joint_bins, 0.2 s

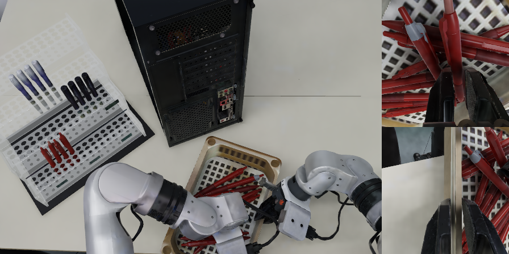R joints -69 -59 76 20 15 -63 63, 213 -76 76, -33 56 -76, 29 82 49, 9. L joints -109 31 -98 -31 -10 38 -71, 196 20 77, 9 15 -99, -37 92 10, 10. Camera 20 3 868, 45 8 -89, 5 -100 -7

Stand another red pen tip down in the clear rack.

128 128 128 128 128 128 128 0 119 133 139 129 120 124 118 0
